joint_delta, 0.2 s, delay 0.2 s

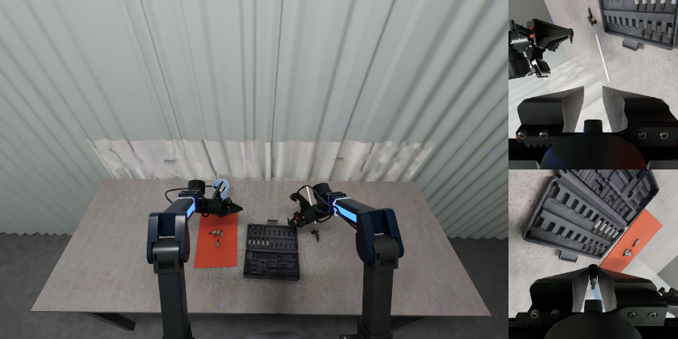R joints 7 124 83 -35 -38 -20, 424 -102 147, 10 64 -77, -53 68 50, 11. L joints 2 125 88 -32 62 2, 455 110 209, 16 -88 -46, 29 48 -83, 22. Camera -56 67 1016, 67 -2 -74, -3 -100 0

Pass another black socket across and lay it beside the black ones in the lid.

R570532488766356865489 L415506477674449340499
